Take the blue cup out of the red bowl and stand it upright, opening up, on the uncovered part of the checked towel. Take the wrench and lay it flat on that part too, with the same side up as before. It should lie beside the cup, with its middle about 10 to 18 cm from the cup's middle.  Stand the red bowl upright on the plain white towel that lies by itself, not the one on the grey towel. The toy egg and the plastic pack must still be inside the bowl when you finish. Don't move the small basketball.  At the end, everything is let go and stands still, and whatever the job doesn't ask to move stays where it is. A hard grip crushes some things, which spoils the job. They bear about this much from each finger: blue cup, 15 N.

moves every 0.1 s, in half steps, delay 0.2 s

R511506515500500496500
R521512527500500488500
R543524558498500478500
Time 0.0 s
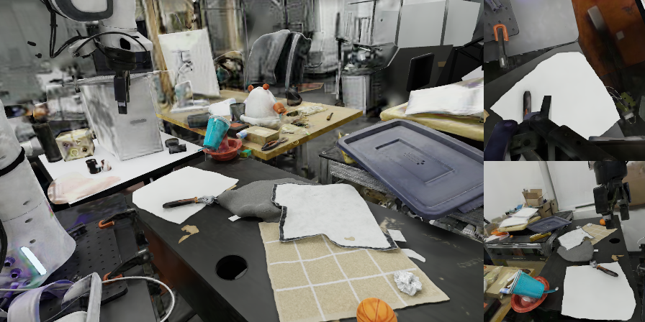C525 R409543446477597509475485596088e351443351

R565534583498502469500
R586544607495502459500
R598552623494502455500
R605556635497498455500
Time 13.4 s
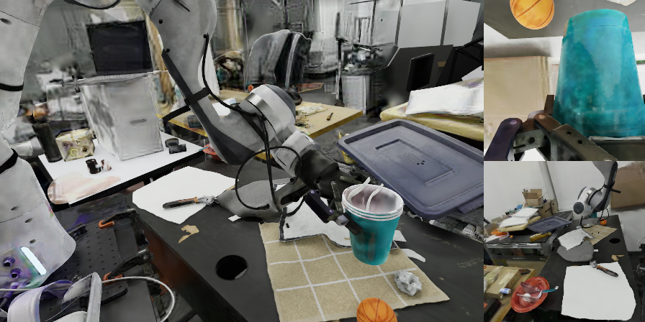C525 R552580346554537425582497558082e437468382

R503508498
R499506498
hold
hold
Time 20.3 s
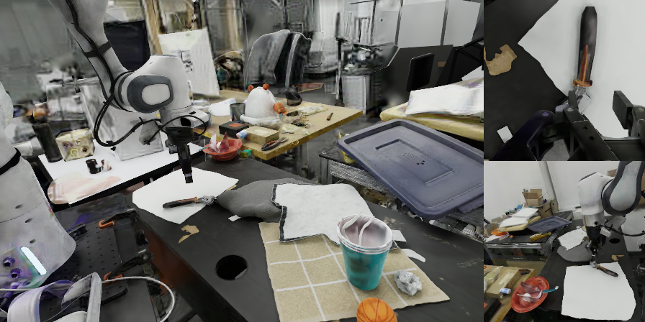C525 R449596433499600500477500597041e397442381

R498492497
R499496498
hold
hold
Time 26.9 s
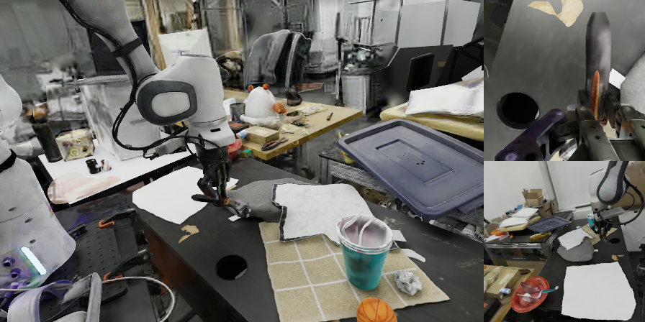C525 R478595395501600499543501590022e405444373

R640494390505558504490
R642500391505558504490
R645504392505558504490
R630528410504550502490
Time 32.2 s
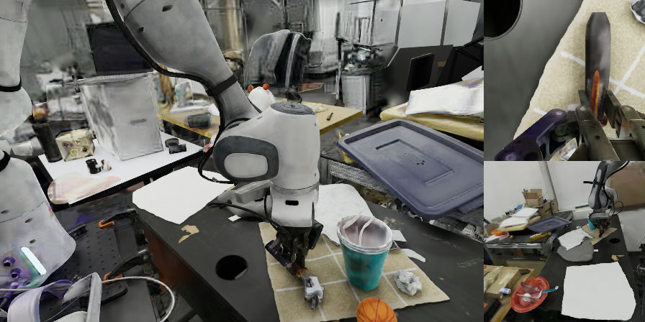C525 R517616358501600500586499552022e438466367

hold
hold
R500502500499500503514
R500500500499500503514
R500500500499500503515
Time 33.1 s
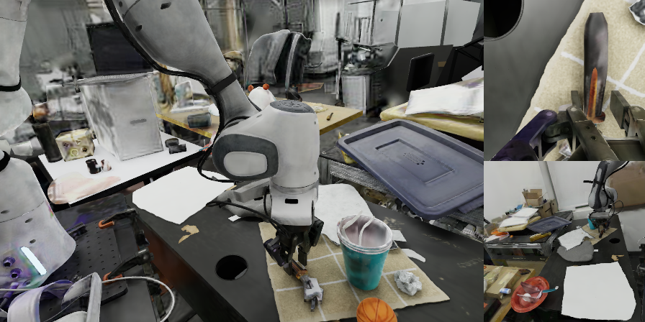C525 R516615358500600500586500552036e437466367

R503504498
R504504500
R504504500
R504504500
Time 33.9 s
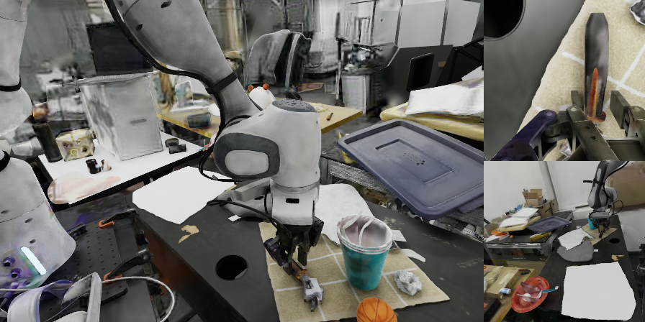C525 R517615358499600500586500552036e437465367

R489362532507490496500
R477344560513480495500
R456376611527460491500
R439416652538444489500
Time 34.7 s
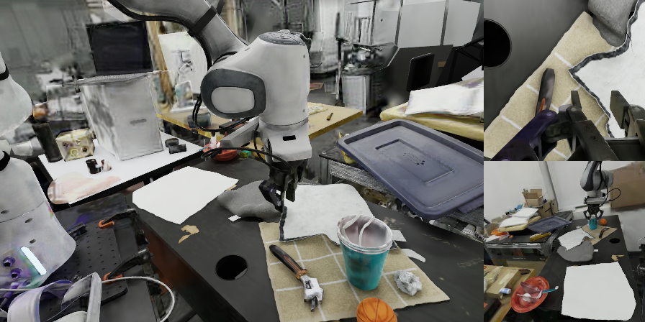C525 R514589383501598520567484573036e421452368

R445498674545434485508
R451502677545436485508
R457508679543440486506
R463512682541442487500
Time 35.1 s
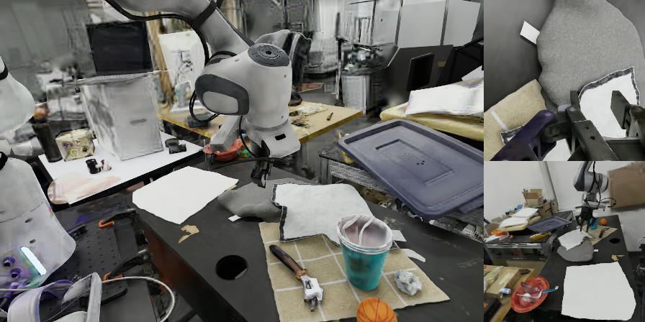C525 R503588416494589545533459585044e422452370

R471514684541444487500
R475516686542446489500
R479518689542448489500
R480518691542450489500
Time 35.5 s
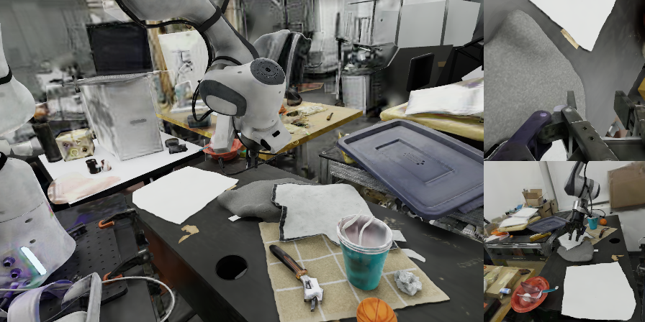C525 R495589440483581556507444582044e426456372

R480520695541450490500
R479520698542450492500
R479532682535460493500
R481544662528468493500
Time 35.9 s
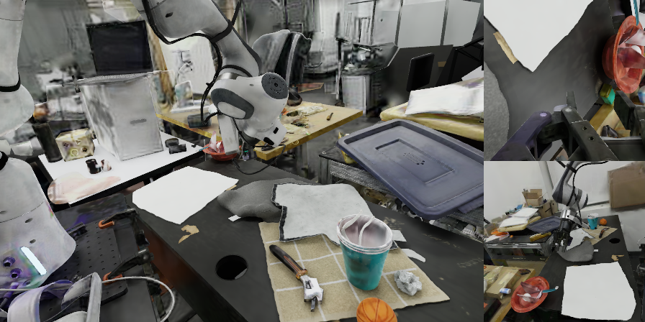C525 R488590469469570565482429568044e436466376

R486552618518480494500
R491552584510488497500
R503538545504496495500
R515522521
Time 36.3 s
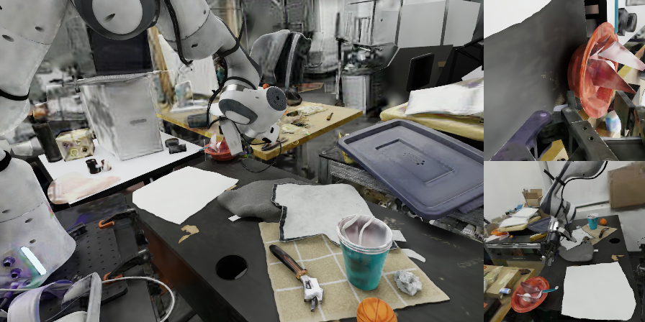C525 R482595492459561568471421554044e444478384

R520510507501502495500
R522504501499502494500
R518504499499502494500
R515504498
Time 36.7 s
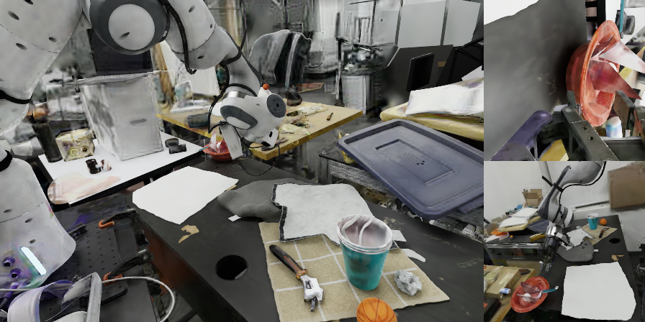C525 R481599496457560568470420552044e446483387

R511506498
R506504499
R504502500
hold
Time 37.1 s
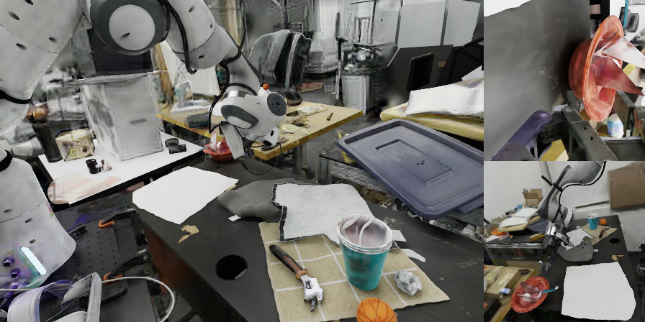C525 R483599496459561568468421552044e446483387

hold
hold
hold
hold
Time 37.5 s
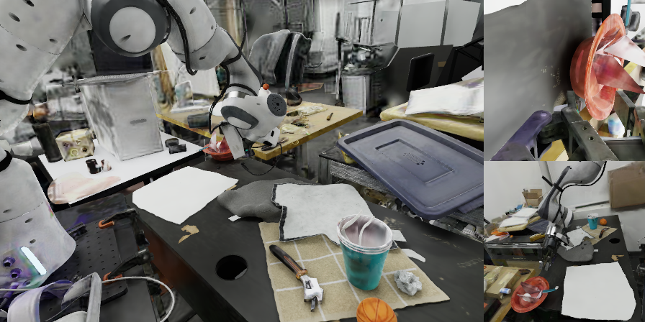C525 R483599496460561568468421552044e446484386

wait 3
R493510511
R486520524
R480532537
R477542548
R477544551
R480542549
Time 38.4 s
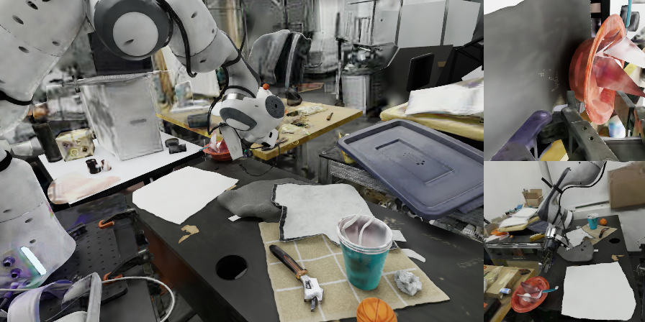C525 R481601499459561568469421552044e447485387

R484538544
R487534540
R494522529
R498514520
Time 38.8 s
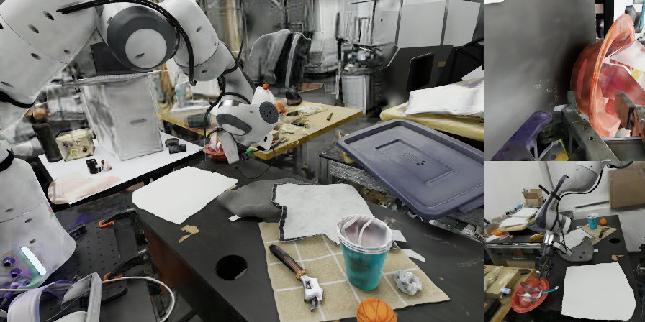C525 R477608505459561568469421552044e447490392

R502506511
R504504507
R503502505
R500502504
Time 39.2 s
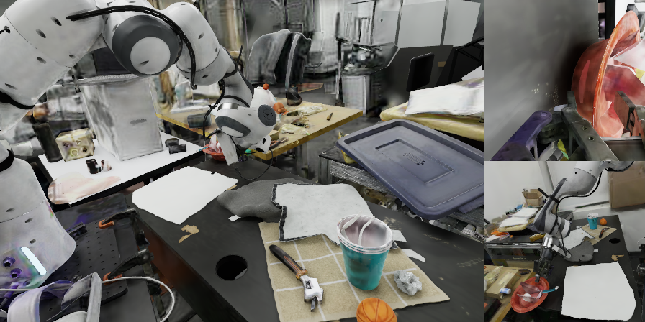C525 R476609507459561568469421552044e448492393

R499504503
R499504503
R500504500
hold
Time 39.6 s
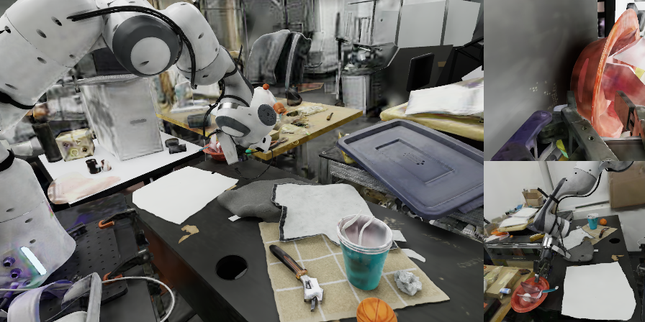C525 R477609508459561568469421552044e448492393

hold
hold
hold
hold
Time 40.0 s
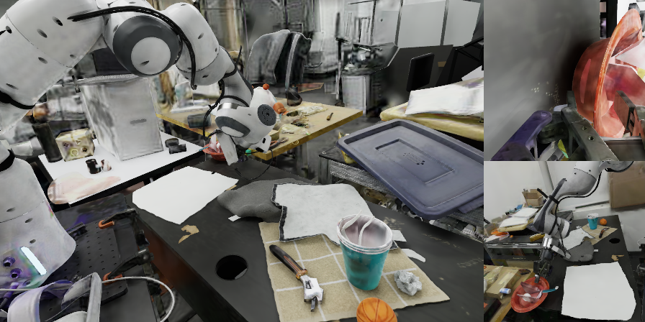C525 R477610508459561568468421553044e447492394

hold
hold
R498498501501500502460
R500498500500500500460
R500498500500500500460
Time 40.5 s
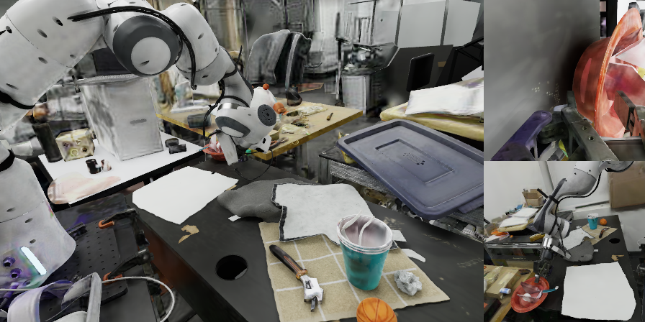C525 R477610508460561568469421553043e447492394

R500498500500498500469
R499498498500498500478
R499498498500498500487
R497496499500498500489
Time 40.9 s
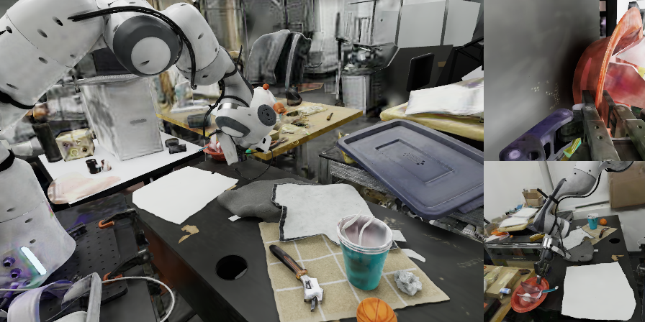C525 R477610508460561568469421553012e447492394

R497496499500498500489
R497496499500498500489
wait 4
R499480498503500501490
R500462500
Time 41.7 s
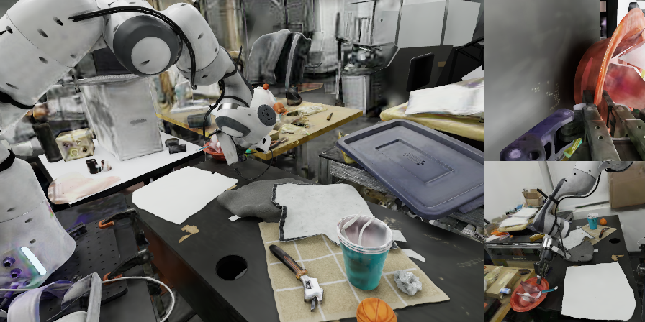C525 R477610508460561568469421553011e447492394

R498438492505500501490
R494420485506500503490
R476424451506498506490
R458436420504496507490
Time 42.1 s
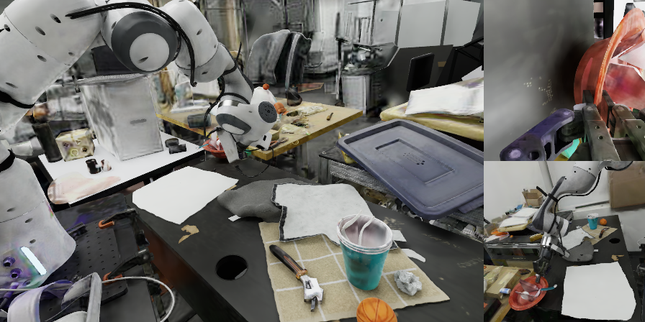C525 R477605509459561568467420551011e446489393

R441460388503496505490
R432476373504494502490
R425484365503492501490
R421486366503490501490
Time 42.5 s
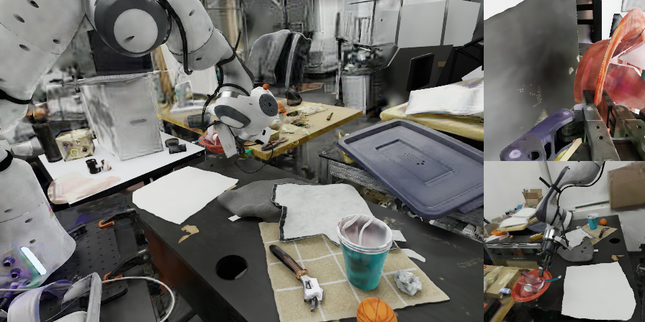C525 R474599500456559568469419550011e445482388

R421484370502490499490
R423480373503490498490
R424480375503490498490
R424478375503490498490
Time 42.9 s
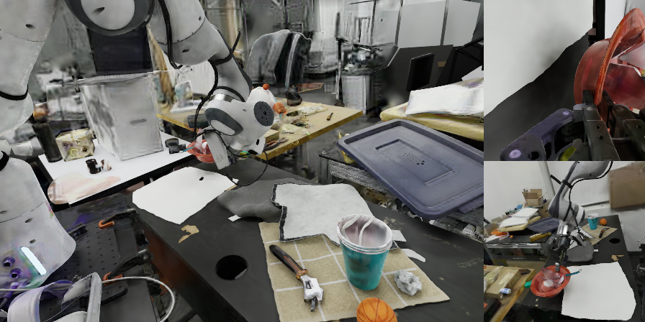C525 R466599481452559565467419549011e442474378

R425480377503492498490
R425480377504492495490
R429490384504492495490
R433498391504492495490
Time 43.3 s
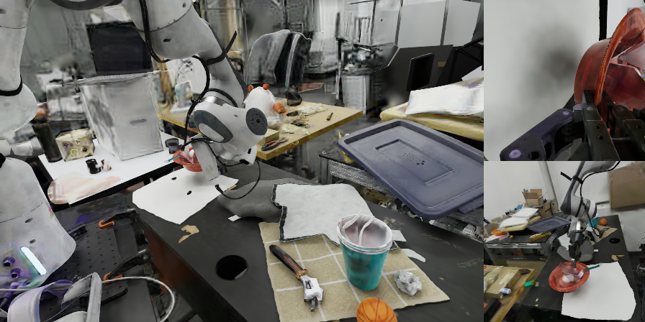C525 R457599463449558563466419547011e438467371

R449514421502492496490
R463528450502494496490
R475532477502494496490
R483536491502496496490
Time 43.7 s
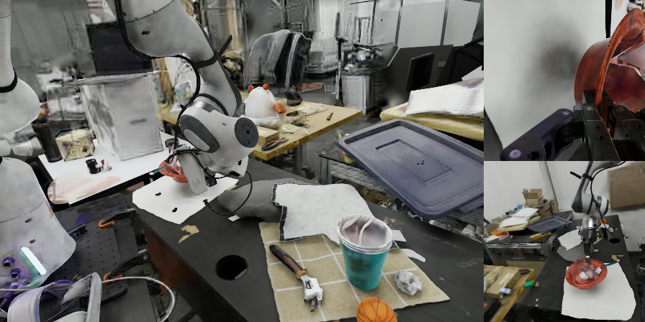C525 R450601448447558562464419546011e434463366

R488542500502496496490
R492546502502496496490
R493538504504496495490
R497528506504496495490
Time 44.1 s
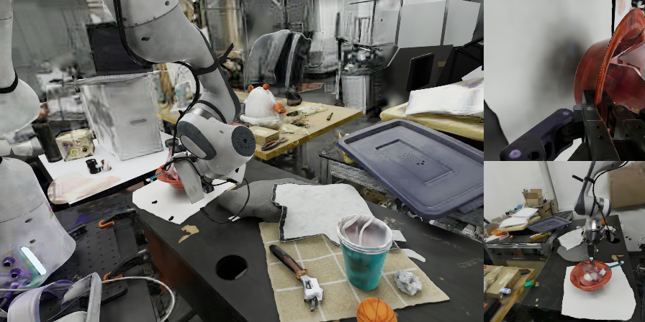C525 R448604445447558562464419546011e435464365

R502518508504496495490
R502512508503496494490
R504510507501496495490
R502510508501496495490
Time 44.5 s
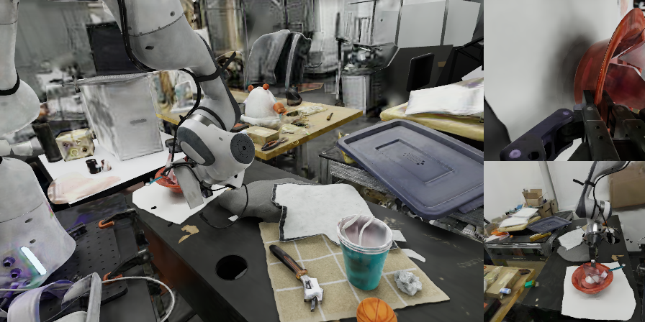C525 R447607445447557562465418545011e437466365

R500510507502496496490
R500508507
R499504505
hold
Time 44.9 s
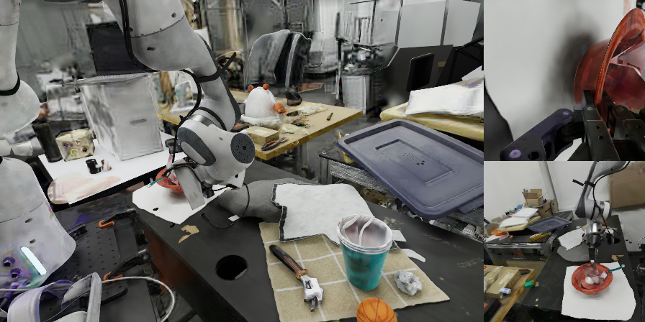C525 R447608445447558562462419544011e438467365

hold
hold
R501496497
R501498497
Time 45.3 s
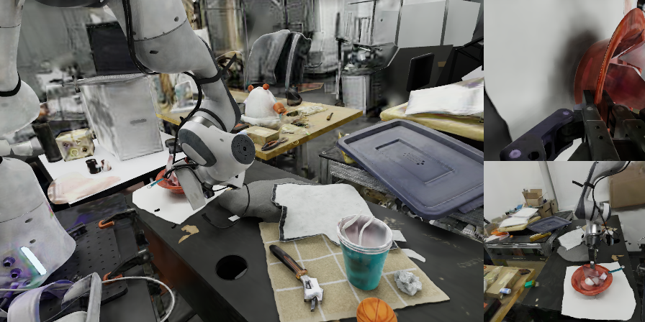C525 R447609446447558562462419544011e439468365

R501498497
R501498497500500500533
R501498497500500500533
R499498498500500500531
R500500496498500501522
R498500497498500501513
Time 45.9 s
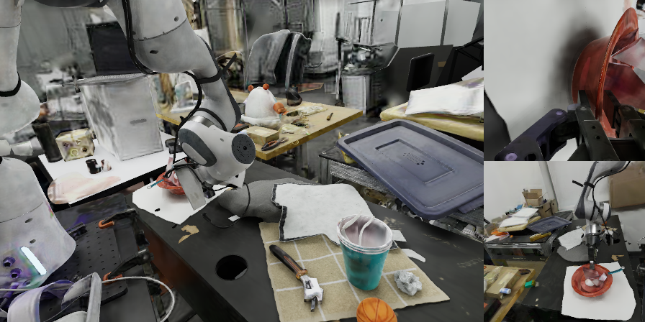C525 R447608446447558562462418543026e439468365

R498500497
hold
hold
hold
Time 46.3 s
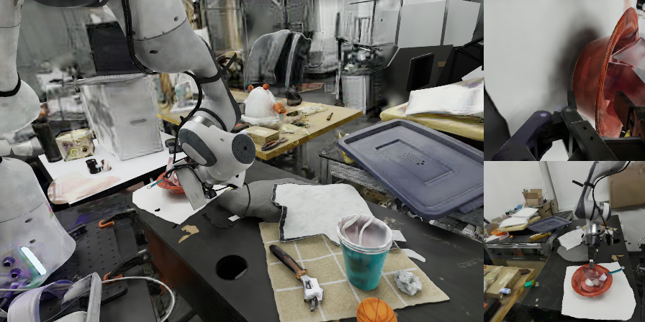C525 R447608446447558562462418543044e439468365

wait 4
R506490487
R515480477
R526466469
R535452461
R541434460
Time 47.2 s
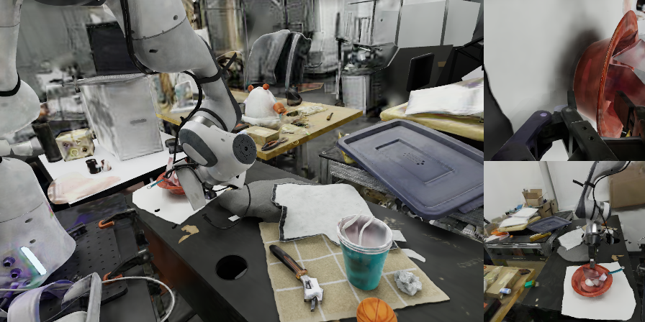C525 R448607444446558561462418544044e437466364

R541420460
R534424466
R526432473
R516454484
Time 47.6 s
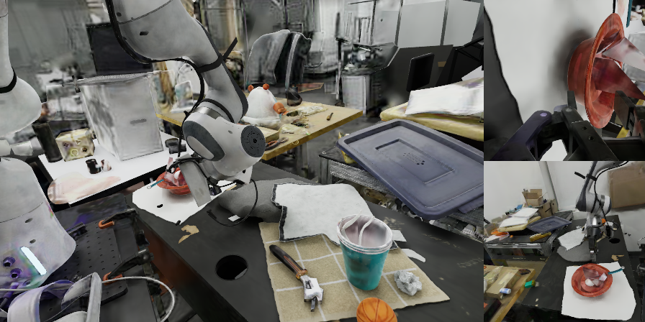C525 R454598438446557562463418544044e433462362

R508474493
R501488497
R497496499
R497496499
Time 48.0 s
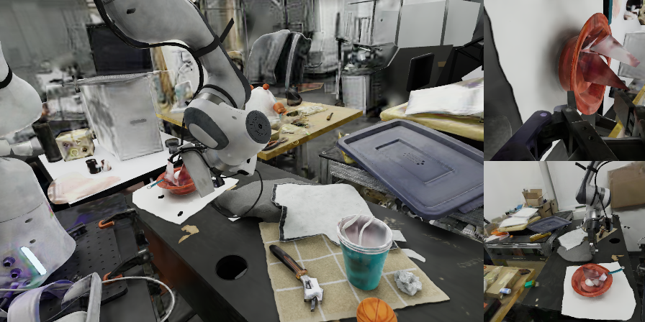C525 R456593436447558561462419544044e429458362

hold
hold
hold
hold
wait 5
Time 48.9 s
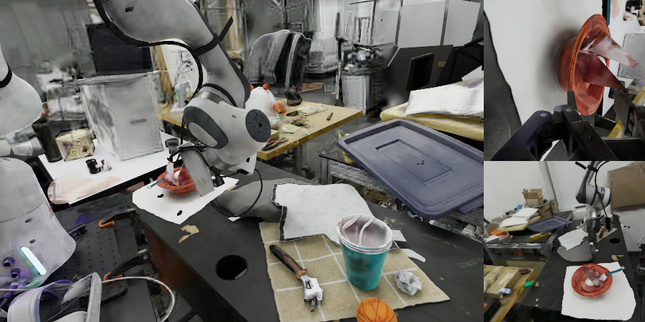C525 R456593436446558561462419544044e429457362

hold
hold
hold
hold
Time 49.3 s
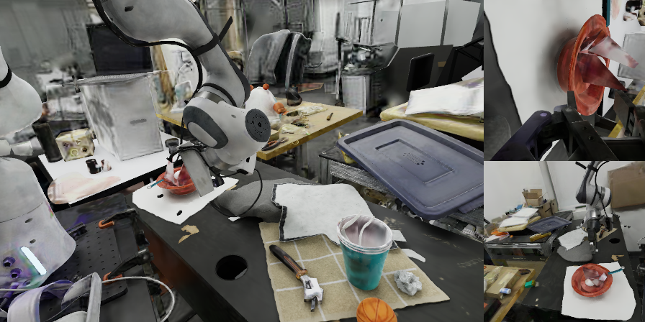C525 R456592435446558561462419544044e428457362

done
